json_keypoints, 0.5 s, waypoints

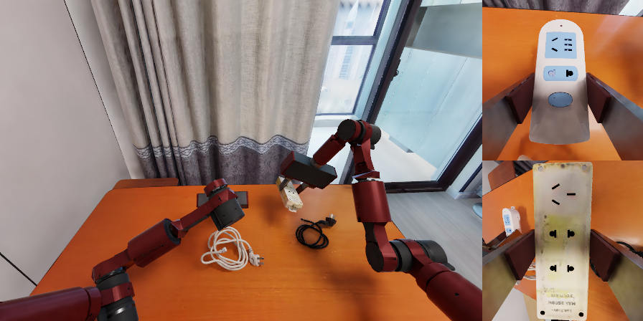R 648 -172 149, 20 38 -90, -1 -92 -39, 55. L 636 54 71, 57 -3 -82, 2 -100 5, 52. Base. Camera 89 0 649, 83 0 -56, 0 -100 0
{"right": {"points": [623.1, -217.8, 256.8, 648.0, -137.5, 163.4, 647.0, -206.0, 134.1]}, "left": {"points": [568.6, 57.7, 169.7, 637.1, 18.2, 72.6, 635.7, 89.9, 69.0]}, "base": [0.0, 0.0, 0.000]}

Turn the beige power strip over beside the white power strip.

{"right": {"points": [620.2, -197.3, 252.7, 650.5, -148.4, 146.0, 650.8, -181.2, 136.5]}, "left": {"points": [565.2, 52.2, 150.3, 635.8, 37.7, 53.1, 635.3, 68.8, 53.1]}, "base": [0.0, 0.0, -0.001]}
